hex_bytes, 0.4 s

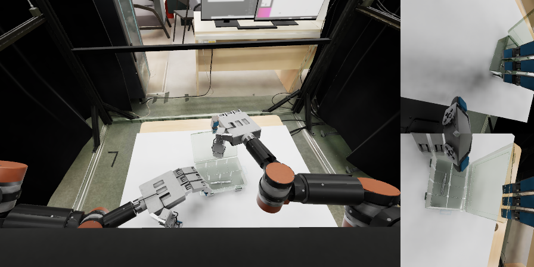R 77 558 398, -2 99 -13, -27 -13 -95, 105, tips -101 -46 146, -141 -170 142, -113 -188 139, -83 -202 138. L -60 648 187, 8 100 -3, 46 -1 89, 116, tips -103 43 145, -140 179 140, -112 197 138, -80 209 137. Base. Head 0 50. Camera 701, -1 77 64, 100 1 0

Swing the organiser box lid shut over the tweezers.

8BA8EB7A788E7AA7DD424800800800800800800800800800800800800800800800800800800324800800800800800800800800800800800800800800800800800
